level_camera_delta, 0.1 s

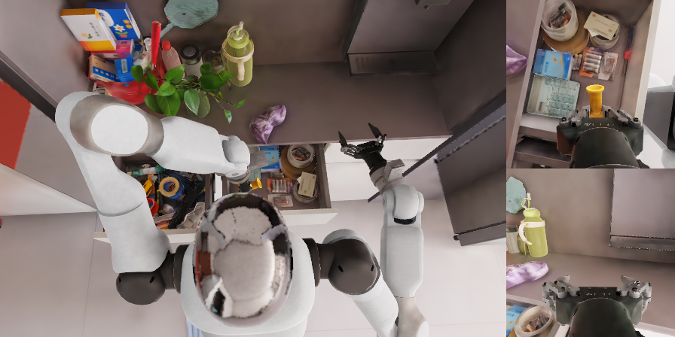R 324 934 485, -26 27 93, 96 0 28, 102. L -21 1045 317, 14 99 4, 22 1 -97, 25. Camera 1036, 0 94 34, 100 0 0

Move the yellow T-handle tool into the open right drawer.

L507532500499500499475
